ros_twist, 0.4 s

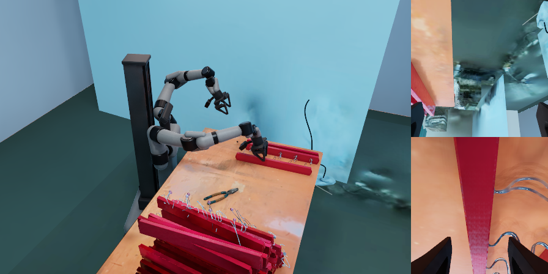R 596 -160 54, 40 -9 -91, 23 97 0, 44. L 380 178 141, 58 -7 -81, 12 99 0, 89. Base. Camera 454 -1728 1239, -9 82 -56, 99 11 0

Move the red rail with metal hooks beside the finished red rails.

right_twist: {linear: {x: -0.018, y: -0.004, z: 0.046}, angular: {x: -0.06, y: -0.11, z: 0.00}}
right_gripper: {position: 0.045}
left_twist: {linear: {x: 0.000, y: 0.000, z: 0.000}, angular: {x: 0.00, y: 0.00, z: 0.00}}
left_gripper: {position: 0.089}
cmd_vel: {linear: {x: 0.000, y: 0.000}, angular: {z: 0.000}}
